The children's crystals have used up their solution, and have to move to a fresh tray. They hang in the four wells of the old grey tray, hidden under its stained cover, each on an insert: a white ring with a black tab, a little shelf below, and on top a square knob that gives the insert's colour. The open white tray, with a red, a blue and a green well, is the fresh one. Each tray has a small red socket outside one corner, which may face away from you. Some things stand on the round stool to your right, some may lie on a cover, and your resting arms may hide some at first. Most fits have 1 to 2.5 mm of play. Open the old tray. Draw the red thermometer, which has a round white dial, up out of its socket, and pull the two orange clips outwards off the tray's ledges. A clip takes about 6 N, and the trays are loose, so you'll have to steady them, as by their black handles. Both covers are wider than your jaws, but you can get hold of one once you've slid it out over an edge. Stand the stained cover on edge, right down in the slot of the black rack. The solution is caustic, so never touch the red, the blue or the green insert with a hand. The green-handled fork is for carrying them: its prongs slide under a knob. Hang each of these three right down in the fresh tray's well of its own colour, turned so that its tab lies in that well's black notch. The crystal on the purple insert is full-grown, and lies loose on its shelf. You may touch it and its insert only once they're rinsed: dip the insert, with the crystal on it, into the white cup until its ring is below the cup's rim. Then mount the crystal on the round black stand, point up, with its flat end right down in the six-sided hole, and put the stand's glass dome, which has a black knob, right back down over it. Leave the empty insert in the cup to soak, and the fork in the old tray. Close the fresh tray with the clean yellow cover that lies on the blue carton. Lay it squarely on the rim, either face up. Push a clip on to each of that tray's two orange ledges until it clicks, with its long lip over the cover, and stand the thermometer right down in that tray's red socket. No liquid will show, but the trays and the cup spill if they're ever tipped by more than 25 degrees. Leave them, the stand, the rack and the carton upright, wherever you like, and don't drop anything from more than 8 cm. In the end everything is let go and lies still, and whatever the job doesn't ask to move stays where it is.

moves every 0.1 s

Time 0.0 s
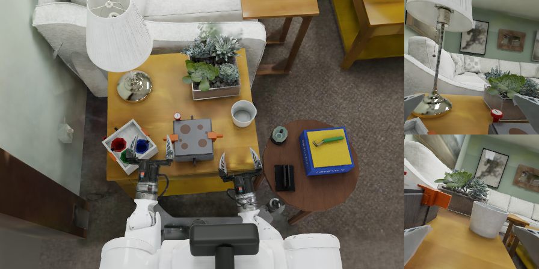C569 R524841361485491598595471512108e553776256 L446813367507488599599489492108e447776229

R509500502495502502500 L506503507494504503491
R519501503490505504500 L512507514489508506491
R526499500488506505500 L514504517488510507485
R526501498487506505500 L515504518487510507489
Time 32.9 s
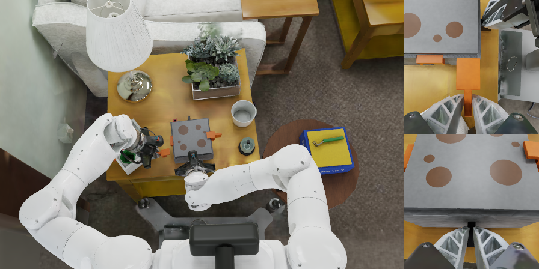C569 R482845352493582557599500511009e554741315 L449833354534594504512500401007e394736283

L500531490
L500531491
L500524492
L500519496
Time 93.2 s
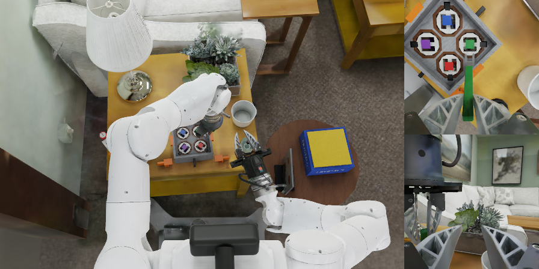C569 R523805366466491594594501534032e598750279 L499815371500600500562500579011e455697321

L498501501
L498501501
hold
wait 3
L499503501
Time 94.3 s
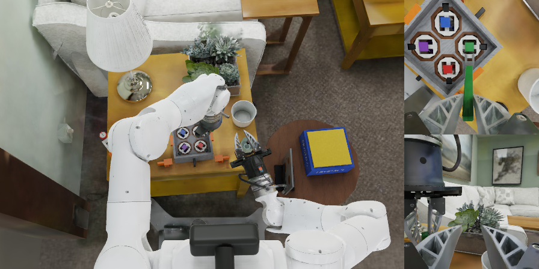C569 R523804366466491594594500534032e598750279 L498817372500600500562500579011e455698321

L500507499
L501507499
L500505499
L500504500
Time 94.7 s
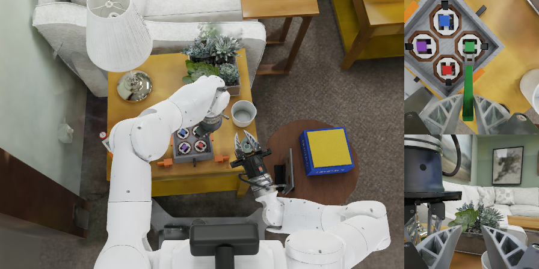C569 R523804366466491594594500534032e598750279 L498820372500600500562500579011e456700322

L500503500
L501503499
L501503500
L500503500
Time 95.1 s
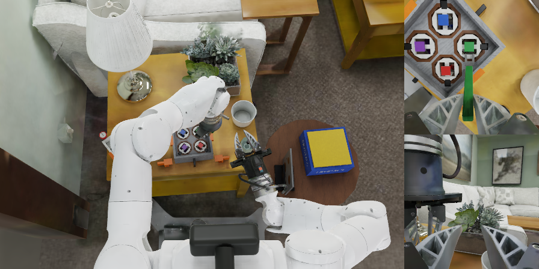C569 R523804366466491594594500534032e598750279 L498821372500600500562500579011e456701322

L500503500
L500503499
L500503499
L500504499
L500500500
hold
L500499500
L500498499
hold
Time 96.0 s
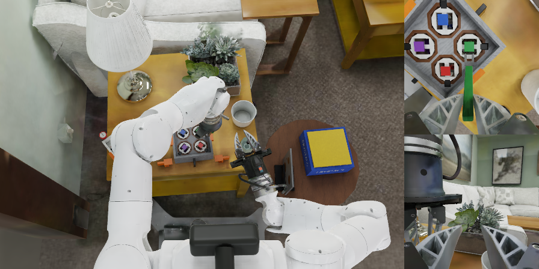C569 R523804366466491594594500534032e598750279 L498821372500600500562500578011e456701322

hold
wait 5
L498500502
L495499505500498500490
L493499506
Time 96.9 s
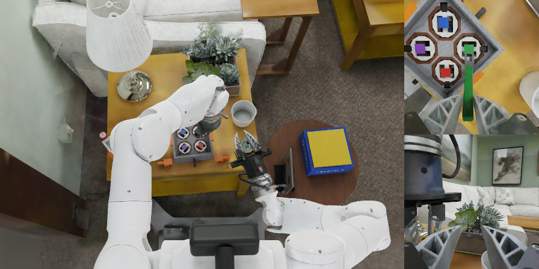C569 R523804366466491594594500534032e598750279 L497820373500600500561500579011e456701322

L493501505
L494502503
L493502503
L493501504
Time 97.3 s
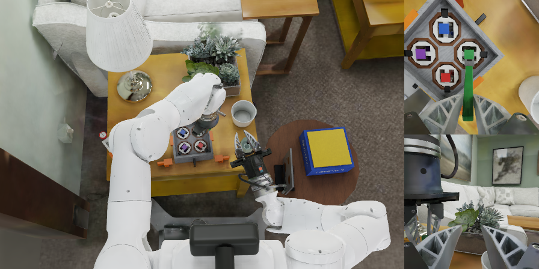C569 R523804366466491594594500534032e598750279 L495820374500600500561500580011e455702322

L493501504
L495502502
L497502500
L498501500
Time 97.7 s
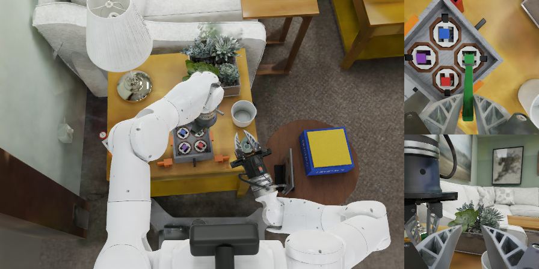C569 R523804366466491594594500534032e598750279 L494820375500600500560500580011e454702322

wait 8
L500496500
L500492500
L500488500
L501487500
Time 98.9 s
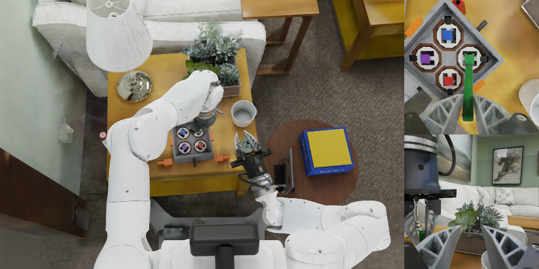C569 R523804366466491594594500534032e598750279 L493818375500600500561500580011e454700322

L502487501
L502487501
L502487501
L502487501
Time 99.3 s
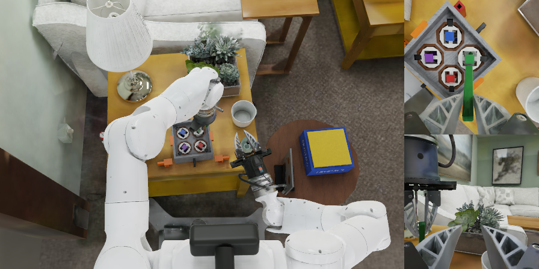C569 R523804366466491594594500534032e598750279 L493813375500600500561500580011e453697321

L502487501
L502487501
L502483500501500501490
L503480500502500502490
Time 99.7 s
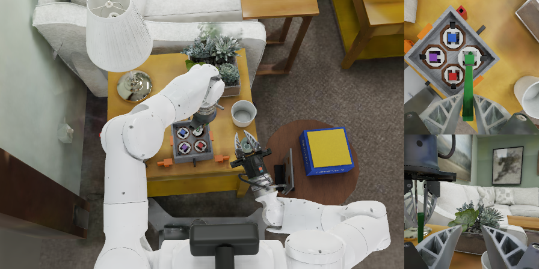C569 R523804366466491594594500534032e598750279 L493808375498600500560501580011e452693321

L500477498503499502490
L496476496503498503490
L482484494502495502490
L471492492501493500490
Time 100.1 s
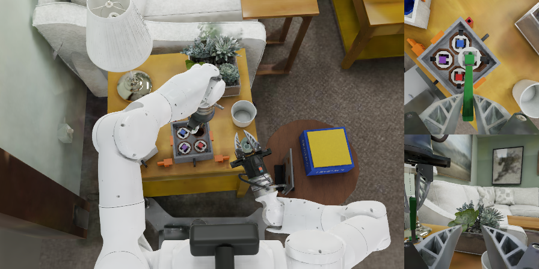C569 R523804366466491594594500534032e598750279 L488802373495600503556500583011e449686319

L471498492500493500490
L472498492500493500490
L470498491500492500490
L471498492500493500490
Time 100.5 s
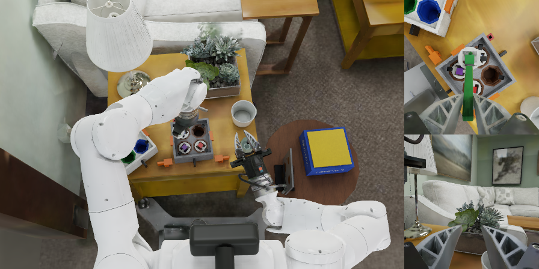C569 R523804366466491594594500534032e598750279 L477802369495600502548501588011e440683317

L472498492500493500490
L468497491501492500490e481487490
L471498492501493500490e483488490
L470497492500493500490
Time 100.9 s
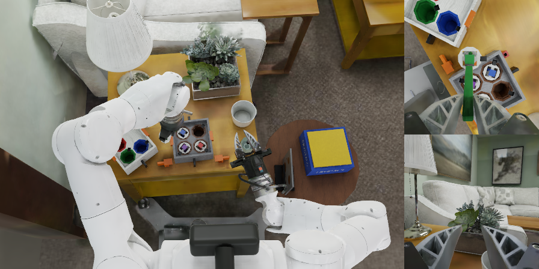C569 R523804366466491594594500534032e598750279 L466802366494600502539500592011e432679313

L468498491500492500490
L470498492501492500490
L471498492500493500490
L469498491500492500490
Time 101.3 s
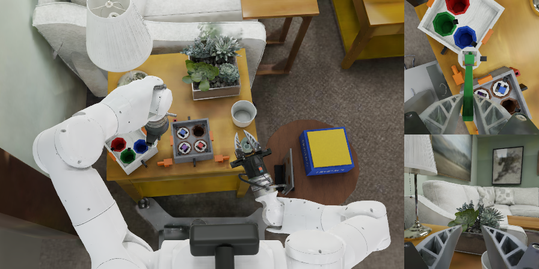C569 R523804366466491594594500534032e598750279 L452802362494600501528501596011e423677309

L472498492500492500490
L472498492501493500490
L469498492501492500490
L471498492500493500490
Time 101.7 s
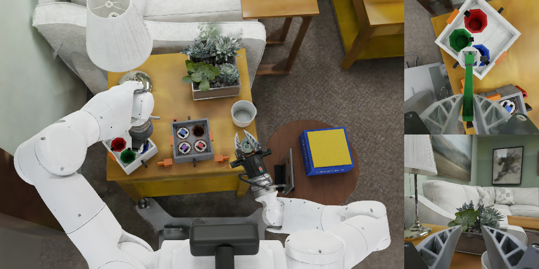C569 R523804366466491594594500534032e598750279 L441801358494600500519501598011e416676304

L476499494500494500490
L479499495500494499490
L481500495501495499490
L486500497501496500490e496496494
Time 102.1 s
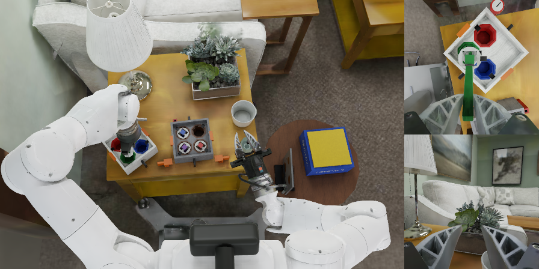C569 R523804366466491594594500534032e598750279 L431802355495600500510501600011e411676300

L492499498e500496498
L496502501500499499490
L499506501
L499508501500499498490
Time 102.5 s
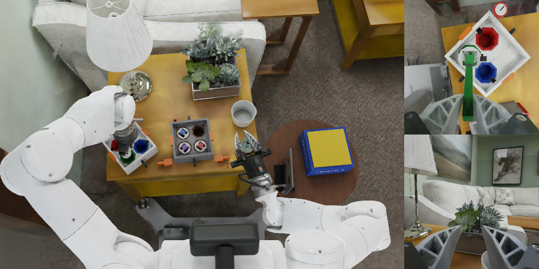C569 R523804366466491594594500534032e598750279 L429803355496600500508500600011e410675300

L499508500
L499507501500499498490
L499507500500499497490
L499505500
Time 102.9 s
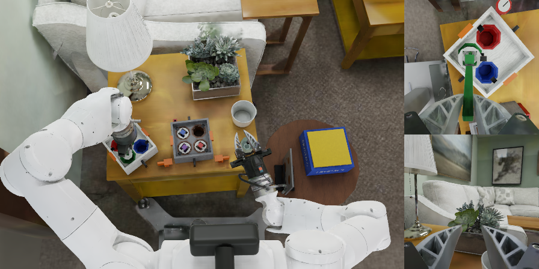C569 R523804366466491594594500534032e598750279 L429806355499600500507500600011e409678300

L500502500
hold
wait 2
L500503501
L498505500500502500490
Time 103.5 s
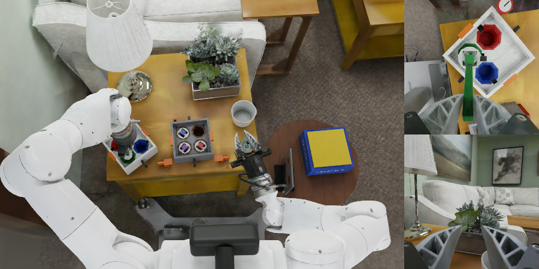C569 R523804366466491594594500534032e598750279 L429807355499600500507500600011e409678300

L499509499
L499512500
L499513499
L500512500
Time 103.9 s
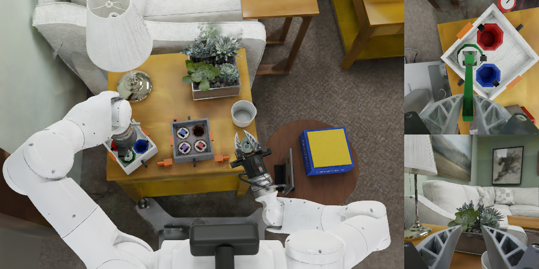C569 R523804366466491594594500534032e598750279 L428811355499600500508500600011e409681302

L501512500
L501512500
L501512499
L500511499
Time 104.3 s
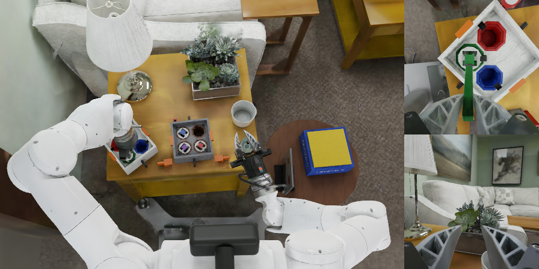C569 R523804366466491594594500534032e598750279 L428816355499600500508500600011e410684304

L501508500
L501506500
L501506501
L500505500
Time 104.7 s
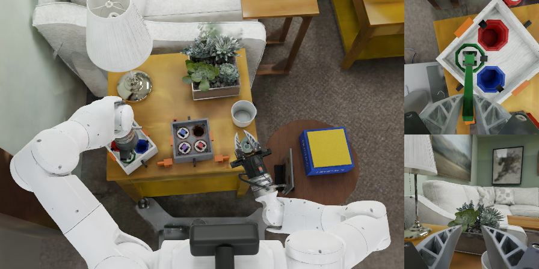C569 R523804366466491594594500534032e598750279 L428818355499600500508500600011e410685305

L501506500
L501507500
L501505500
L501502500
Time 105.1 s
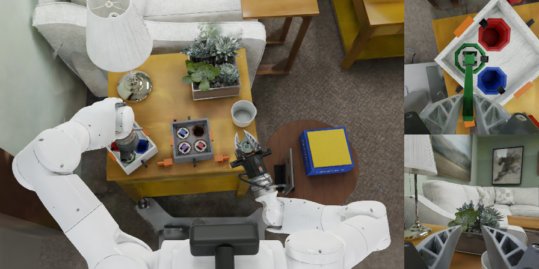C569 R523804366466491594594500534032e598750279 L428821355499600500508500600011e410687305

hold
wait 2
L506500500
L511500499
L514500498
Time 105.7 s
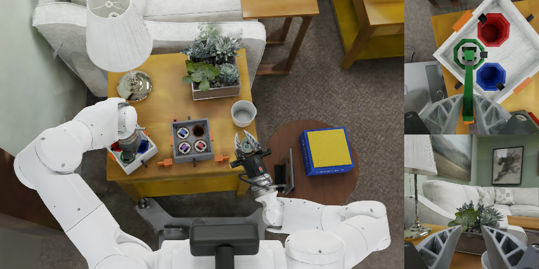C569 R523804366466491594594500534032e598750279 L431821355499600500508500600011e411687306

L514500498
L509500498
L503501499
hold
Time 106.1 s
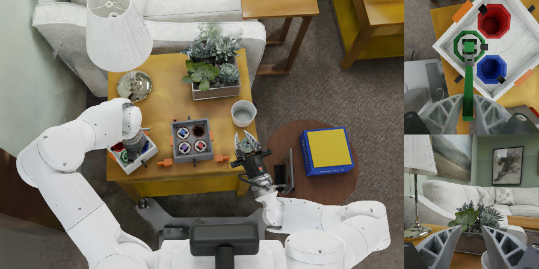C569 R523804366466491594594500534032e598750279 L434821355499600500509500600011e412686307

hold
L500495499
L500489499
L499479500
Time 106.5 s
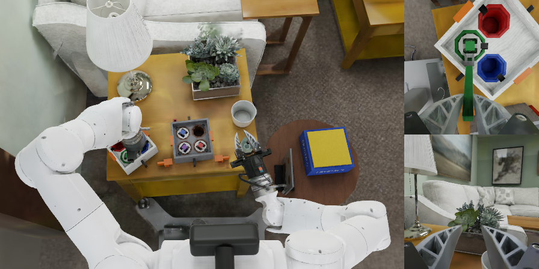C569 R523804366466491594594500534032e598750279 L434818354500600499509501600011e412684306

L499471501
L499461502
L499454502
L499449503
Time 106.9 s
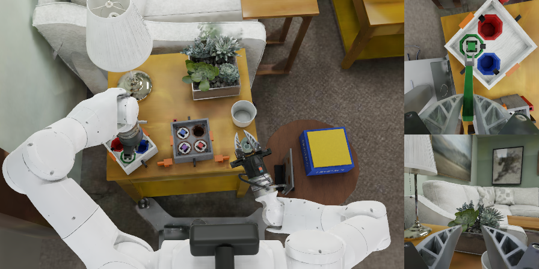C569 R523804366466491594594500534032e598750279 L434803354499600499509501600011e410676300

L499448503
L499447503
L499447502
L499447502e504473478
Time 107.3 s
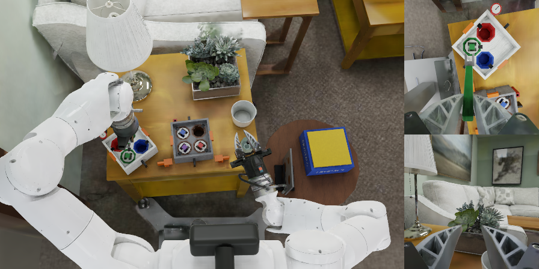C569 R523804366466491594594500534032e598750279 L434783354500600499509502600011e410667293

L499447503e506474479
L498467503
L498487504
hold
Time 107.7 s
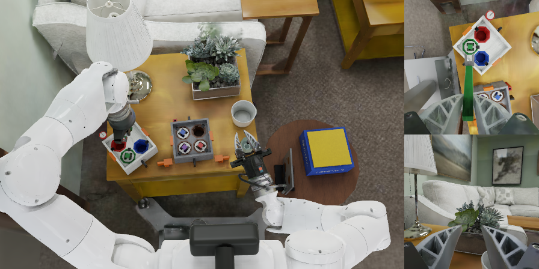C569 R523804366466491594594500534032e598750279 L434772355499600500509500600011e411661288

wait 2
L500499499e500499499
L503500501501499499490e500499499
L506501502501498498490e501499501
L509502503500497497490e502500502
L512503505501495496490e504500504
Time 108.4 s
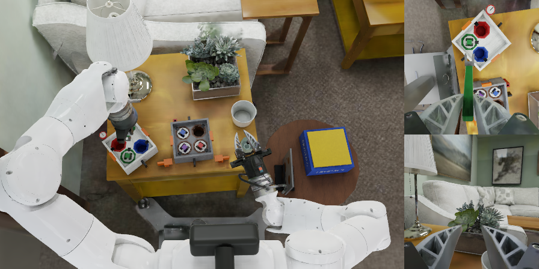C569 R523804366466491594594500534032e598750279 L437772356504600501505499600011e412661289

L515504507501494495490e504500504
L516504507501494494490e505500505
L518504510501493494490e506500506
L519504512501492493490e507501507
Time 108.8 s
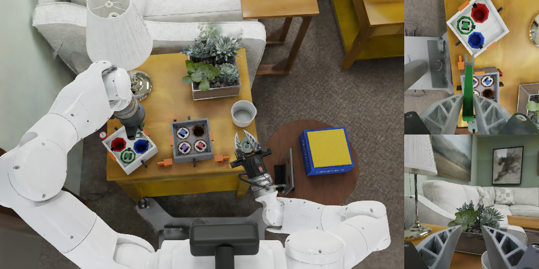C569 R523804366466491594594500534032e598750279 L445773360513599504495497600011e414661291

L521504514502491493490e508501508
L521504516502490493490e509501508
L521503518502488492490e509501509
L520503521503487492490e510502509
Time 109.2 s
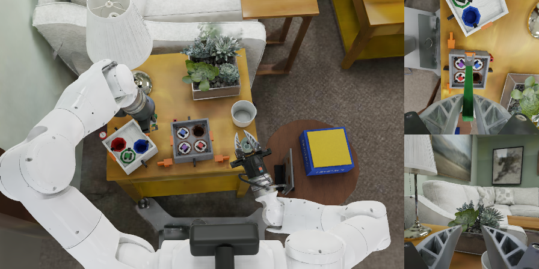C569 R523804366466491594594500534032e598750279 L455774367524596510478495597011e418661294

L519504523503486492490e511502510
L518504525502485492490e512503511
L516504527502485493490e512504511
L514504528503484493490e512504511
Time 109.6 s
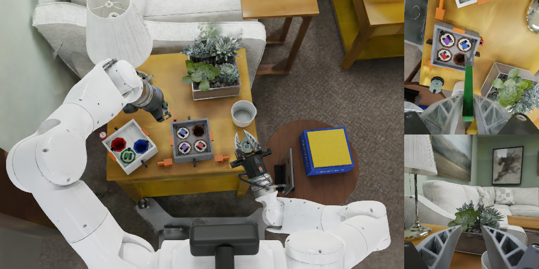C569 R523804366466491594594500534032e598750279 L462774377532593519459495591011e421662298

L512504529502482493490e513504511
L508504530502481494490e514505511
L505505531502481495490e514505511
L502507529501480495490e514506511
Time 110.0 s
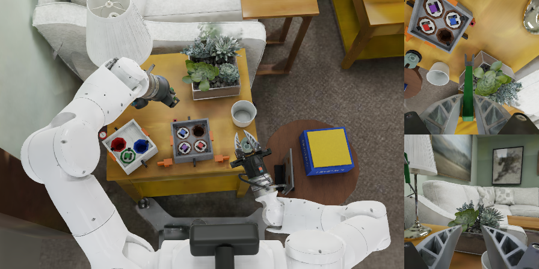C569 R523804366466491594594500534032e598750279 L467774392534588534432498574011e428664302

L499508528501479495490e515506511
L496510526501479496490e515507511
L494511525500479497490e515508511
L492512522499478497490e516508511
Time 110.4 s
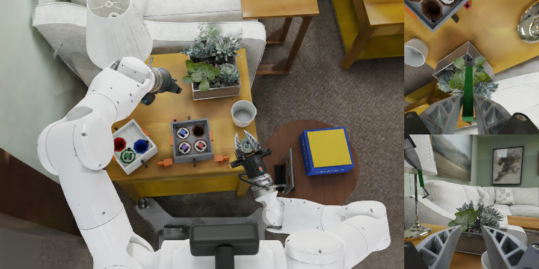C569 R523804366466491594594500534032e598750279 L466776402529585544414502552011e433666306

L490514519499478497490e516508510
L488516515498479498490e516509510
L488517511497479498490e516510510
L488518507496479498490e516510509
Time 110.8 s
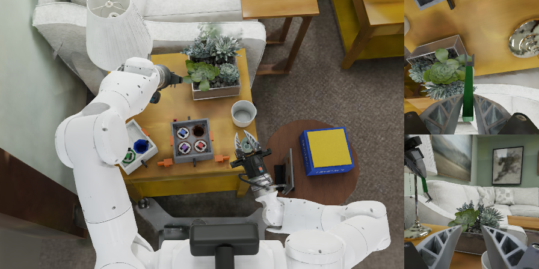C569 R523804366466491594594500534032e598750279 L461782410516585550402508517011e440669310

L489520503495479499490e515510509
L490521499495479499490e515511508
L493522494494481498490e516510507
L493523491493481498490e516511507
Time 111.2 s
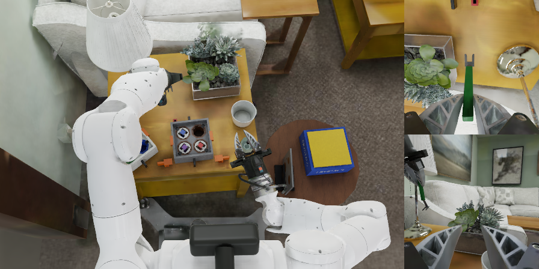C569 R523804366466491594594500534032e598750279 L457790409504588547402512485011e446673313

L494523488493482499490e515511507
L498523484492483499490e514511506
L501523482492483498490e514511505
L504522480492484498490e514511505
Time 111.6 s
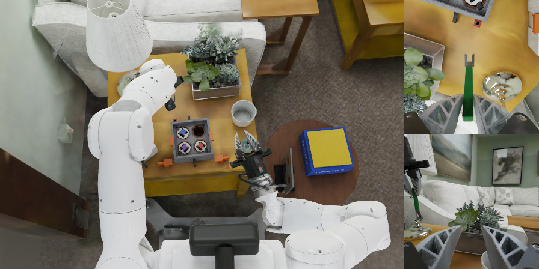C569 R523804366466491594594500534032e598750279 L457798403496593537410512459011e452677316

L505522478491486498490e514510504
L508521477491487498490e513511504
L510519477491487498490e512510503
L513518476491488497490e512510503
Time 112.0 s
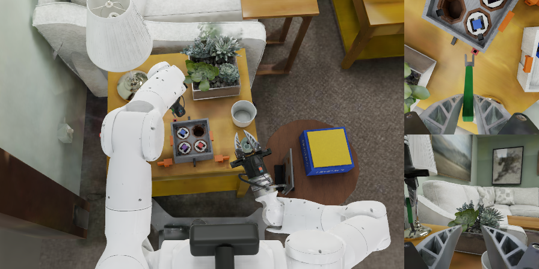C569 R523804366466491594594500534032e598750279 L460805395494597525419510442011e456681317

L513516476492490497490e511509502
L513515476492491498490e510508502
L514514477492491498490e510509502
L515512480492492497490e509509502
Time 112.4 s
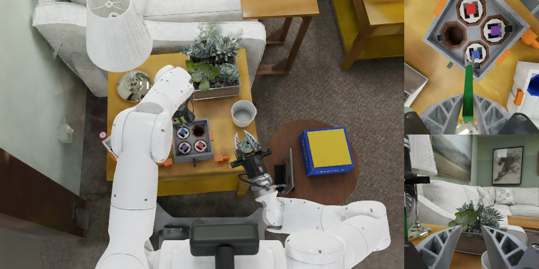C569 R523804366466491594594500534032e598750279 L467810386496599513429506430011e461683317

L513510481493494497490e508508501
L512509483494495498490e507506501
L511508484494495498490e506506501
L511507487495496498490e505505501
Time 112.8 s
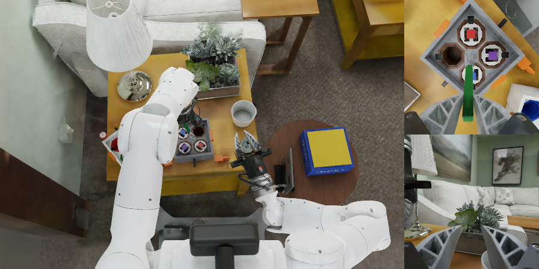C569 R523804366466491594594500534032e598750279 L473814378500600503437502423011e464686318

L508505489496497499490e503504500
L506504492497498499490e502502500
L504502495e501501500
L501502497e501500500
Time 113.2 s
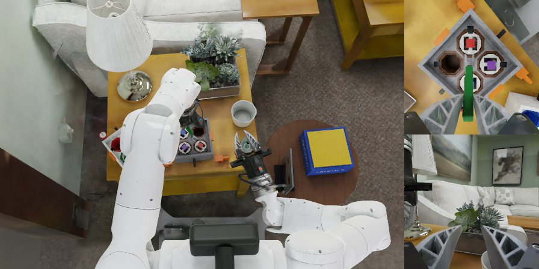C569 R523804366466491594594500534032e598750279 L475815376501600500439500421011e464687318

L500501498
hold
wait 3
L501505499
L503510499
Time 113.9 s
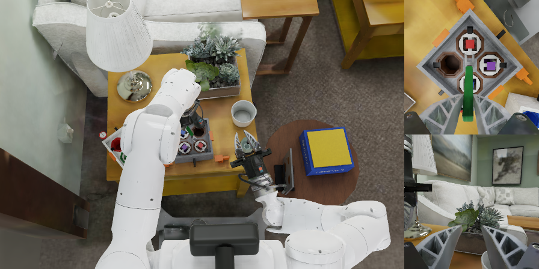C569 R523804366466491594594500534032e598750279 L475815376501600500439500421011e465687318

L503513498
L501513499
L499511500
L499509500
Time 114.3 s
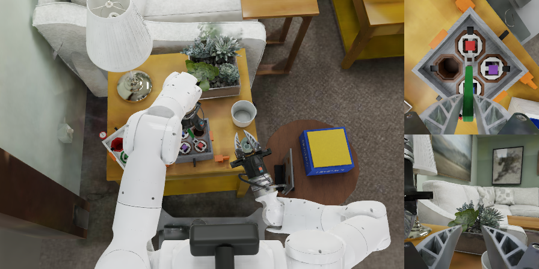C569 R523804366466491594594500534032e598750279 L476820376501600499439500421011e465691319

L499506500
L500503500e494502502
L503501498e495499501
L508500494
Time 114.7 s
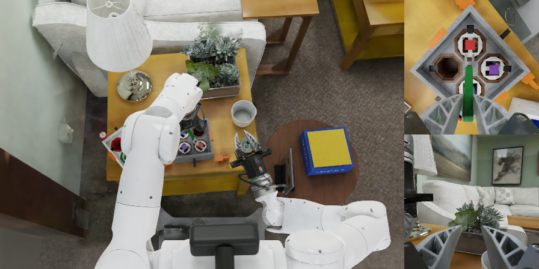C569 R523804366466491594594500534032e598750279 L476821376500600500439500421011e464692319

L509500492
L509500493
L508499494
L507499495
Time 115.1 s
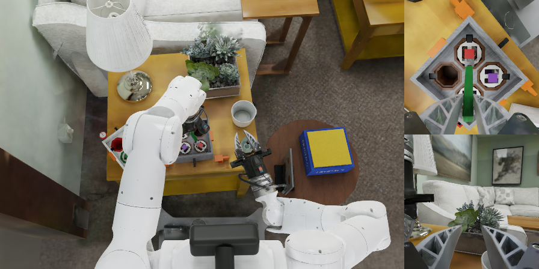C569 R523804366466491594594500534032e598750279 L479821373501600499439500421011e465690319

L507499495
L507499496e495497500
L505499497e494499501
L503499499
